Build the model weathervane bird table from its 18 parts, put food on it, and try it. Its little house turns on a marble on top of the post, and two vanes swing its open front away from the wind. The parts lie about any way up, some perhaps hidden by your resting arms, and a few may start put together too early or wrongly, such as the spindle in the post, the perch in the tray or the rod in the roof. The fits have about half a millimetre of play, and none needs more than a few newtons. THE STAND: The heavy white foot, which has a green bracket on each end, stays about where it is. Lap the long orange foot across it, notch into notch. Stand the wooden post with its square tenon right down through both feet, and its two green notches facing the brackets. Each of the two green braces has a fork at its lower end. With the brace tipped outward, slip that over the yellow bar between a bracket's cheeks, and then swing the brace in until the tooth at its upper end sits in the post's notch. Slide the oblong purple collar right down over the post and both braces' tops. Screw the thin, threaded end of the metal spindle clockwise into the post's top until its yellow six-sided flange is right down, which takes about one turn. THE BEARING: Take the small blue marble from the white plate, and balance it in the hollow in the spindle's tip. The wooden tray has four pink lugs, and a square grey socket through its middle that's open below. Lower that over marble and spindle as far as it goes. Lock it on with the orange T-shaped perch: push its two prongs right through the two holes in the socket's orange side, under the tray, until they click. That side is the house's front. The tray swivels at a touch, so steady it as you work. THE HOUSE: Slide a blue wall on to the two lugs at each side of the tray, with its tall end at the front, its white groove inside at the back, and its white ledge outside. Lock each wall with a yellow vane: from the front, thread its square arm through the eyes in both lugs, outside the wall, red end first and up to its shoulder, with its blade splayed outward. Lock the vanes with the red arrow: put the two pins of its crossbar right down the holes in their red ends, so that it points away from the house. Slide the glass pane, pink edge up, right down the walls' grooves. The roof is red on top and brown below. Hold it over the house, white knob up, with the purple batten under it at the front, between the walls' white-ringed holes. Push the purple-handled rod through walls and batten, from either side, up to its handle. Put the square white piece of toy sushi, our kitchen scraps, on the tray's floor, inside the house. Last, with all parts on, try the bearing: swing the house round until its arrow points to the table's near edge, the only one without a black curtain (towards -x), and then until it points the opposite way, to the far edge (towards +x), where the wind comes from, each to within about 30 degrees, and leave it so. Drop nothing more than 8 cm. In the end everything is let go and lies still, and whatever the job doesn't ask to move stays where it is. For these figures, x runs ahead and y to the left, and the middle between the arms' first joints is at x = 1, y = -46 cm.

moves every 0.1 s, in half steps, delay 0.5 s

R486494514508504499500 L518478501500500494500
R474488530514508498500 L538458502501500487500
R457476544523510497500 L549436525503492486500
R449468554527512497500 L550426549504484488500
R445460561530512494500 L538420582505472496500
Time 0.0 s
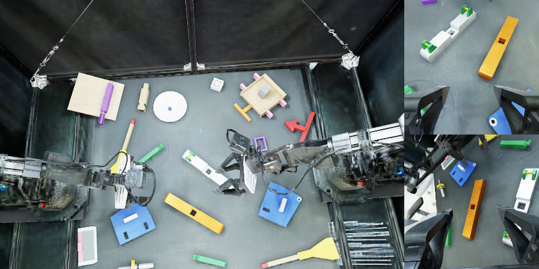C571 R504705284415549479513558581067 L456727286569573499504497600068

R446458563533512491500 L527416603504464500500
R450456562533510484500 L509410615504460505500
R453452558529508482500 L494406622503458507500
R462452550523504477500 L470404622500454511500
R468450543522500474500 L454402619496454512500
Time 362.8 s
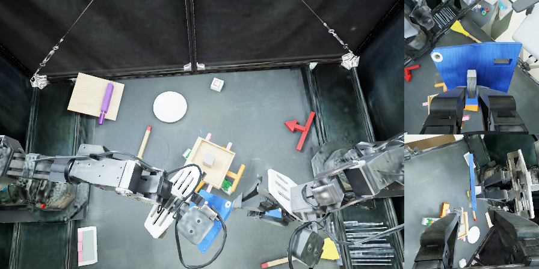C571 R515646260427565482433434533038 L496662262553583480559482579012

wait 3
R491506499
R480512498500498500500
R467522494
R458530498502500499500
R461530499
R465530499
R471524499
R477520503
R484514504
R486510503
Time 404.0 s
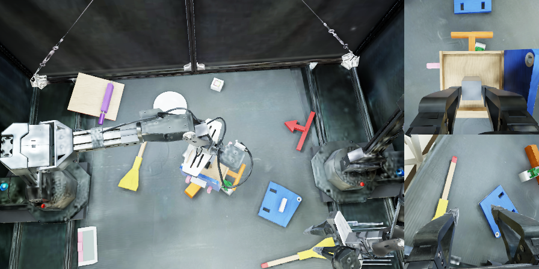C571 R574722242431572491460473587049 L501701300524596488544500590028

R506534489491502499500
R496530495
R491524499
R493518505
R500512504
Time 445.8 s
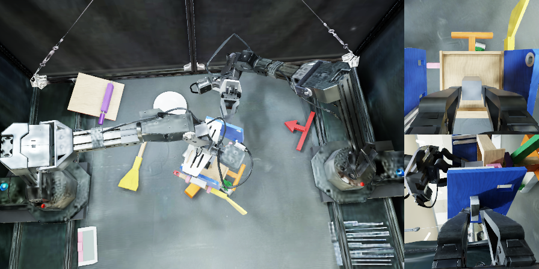C571 R513699323483499401503600498012 L501701300524596488544500590028

R496484495499498509490
R495484498500498511490
R495484498499500509490
R496484495499500509490
R496484495499498509490
R496484495499498509490
R496484495499500509490
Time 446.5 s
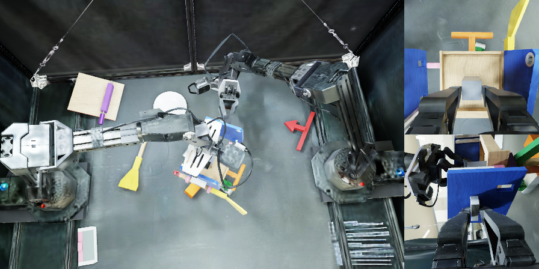C571 R513698323484498401502600498012 L501701300524596488544500590028

R496484495499500509490
R497482497499498509490
R498484494501498508490
R498484494501498508490
R498484494501498508490
R496484495501500508490
R498484494501498508490
R498484494501498508490
R496484495499500509490
R498484494499498509490
R498484496501498508490
R498484494501498508490
R498486494501498508490
R496484495499500509490
R496484495499500509490
R496484495501500508490
R495484493499498509490
R494484490499498509490
R494484490499500509490
R494486490499500509490
R494484492499500509490
R495484493499500509490
R497484493499498509490
R497484493499498507490
R497484493499498507490
R498484494499500507490
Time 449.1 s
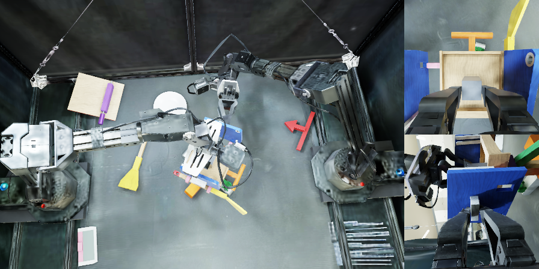C571 R512698322484498401501600498012 L501701300524596488544500590028

R498486494500500506490
R498486494501500508490
R498484494500498506490
R500484494499498507490
R500486494499498507490
R498484494499498507490
R498484494500498506490
R498484494499500509490
R498486494501500508490
R498484494500498506490
R498486494499498507490
R500486494499498507490
R498484494499498507490
R498484496500500506490
R498486494500500506490
R498486494499498507490
R498484494499498507490
R498484494499498507490
R498486494501500508490
R498486494500500506490
R498486494500498506490
R498486494499498507490
R500484494499498507490
R499484492501498508490
R499484492501498508490
R497482486499498509490
R495482483499500509490
R495484483501500508490
R492482482501500508490
R493478479500498511490
R494476481500498511490
R493476479500500511490
R491474473502498510490
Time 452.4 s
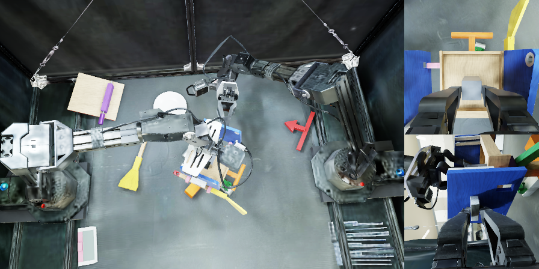C571 R511699320484498401502600497012 L501701300524596488544500590028

R491474473502498510490
R490474470502496510490
R500500500500500500490
R500500500
R499496498
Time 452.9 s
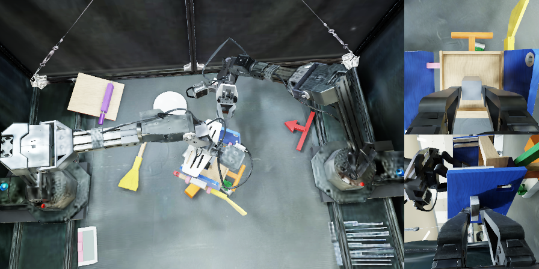C571 R511699319483497401502600497012 L501701299524596488544500590028

R498492496
R498492496
R498492496
R498488496
R500484494499500507490
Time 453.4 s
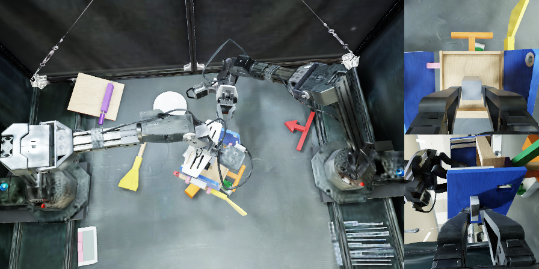C571 R511700319483498401504600498012 L501701299524596488544500590028

R499484492499500507490
R500480494499500509490
R500478494499500509490
R500476494500500511490
R500474494500500511490
R500474494500498511490
R499474492500498511490
R500474494500500511490
R499476492500500511490
R499474492500498511490
R497474493500498511490
R497474493502500510490
R497474493502498510490
R497474493502498510490
R497474493502500510490
R497474493502500510490
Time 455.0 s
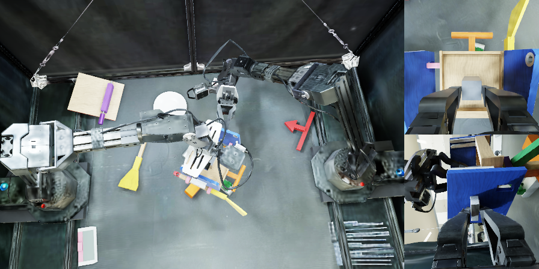C571 R511701319483498402504600497012 L501701299524596488544500590028

R500500500500500500490
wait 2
R499492498
R499492498
R499492498
R498492496
R498492496
R499492498
R498492496
R499492498
R499492498
R499494498
R499494498
R499494498
R499492498
R499494498
R499494498
R498494496
R498494496
R499494498
R499496498
R499496498
R499496498
R501498497
R499496498
R499496498
hold
R498498496
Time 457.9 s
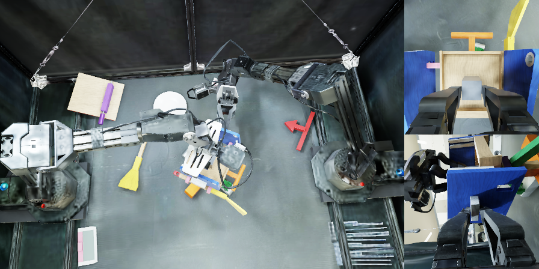C571 R511701320482497402504600497012 L501701299524596488544500590028

R507486512502496504490
R516480528503494503490
R513484527503496503490
R508492520
R502494510
R496494502505502502490
R495492498
R497492497
R498492496503502503490
R499494498
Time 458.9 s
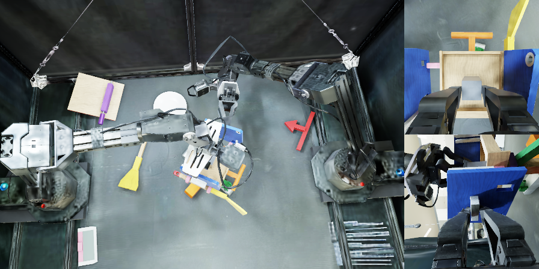C571 R513698321485496401502600496012 L501701299524596488544500590028

R500494500
R502494499
R502494499
R501496502
hold
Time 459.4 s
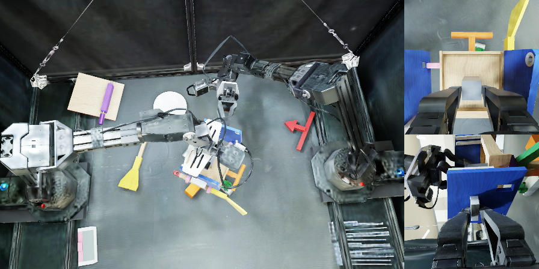C571 R512698321484497401501600497012 L501701299524596488544500590028

R501496502
R501496502
hold
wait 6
R500500500
R498500496499500503490
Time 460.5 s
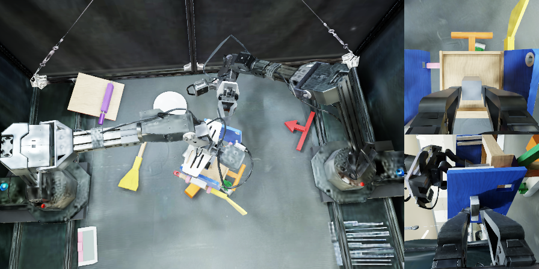C571 R512697321484498401501600498012 L501701299524596488544500590028

R498500494
R497502493
R496502491
R495500489
R495500487
R495500487
R496500484
R494500481
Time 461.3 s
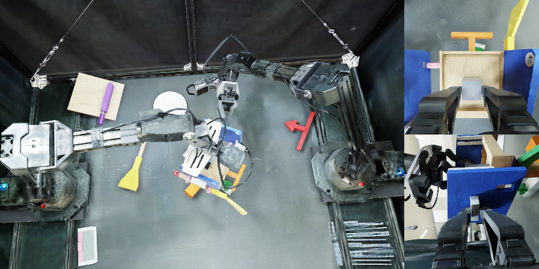C571 R512697320484499401499600499012 L501701299524596488544500590028

R494498481
R493498477
R490498476
R489498474
R488498470
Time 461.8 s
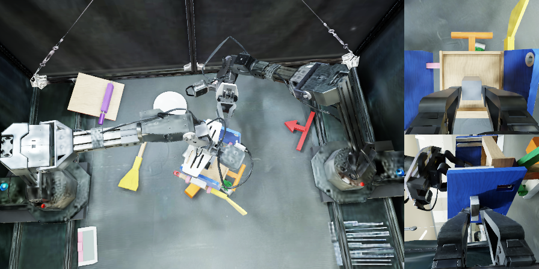C571 R511698319483499401500600499012 L501701299524596488544500590028

R500500500500500500490
R500500500
hold
hold
hold
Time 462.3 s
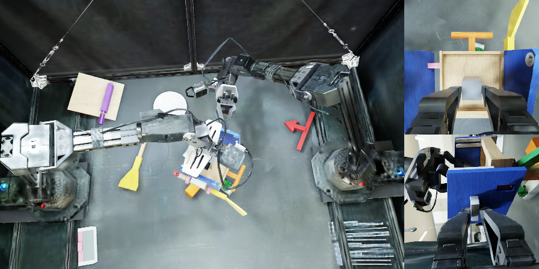C571 R511698318483499401500600499012 L501701299524596487544501590028

R500500496
R500498496498500501490
R502498495
R502498495496500500490
R504498494
R503498492
R501498491
R499498492
R500498489
R497498488
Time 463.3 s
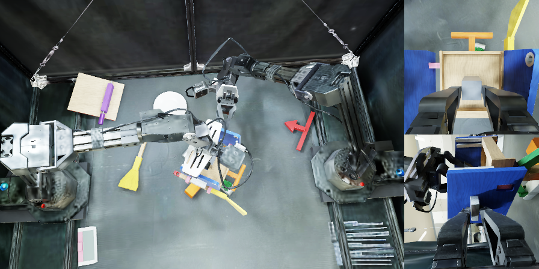C571 R511698318483499402499600499012 L501701299525596488544500590028

R497498488
R497498488
R499498487
R498498486
R499498487
R500500500500500500490
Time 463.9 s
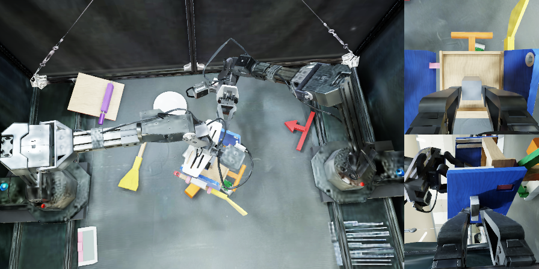C571 R511698318482498402499600499012 L501701299525596488544500590028

hold
hold
hold
hold
hold
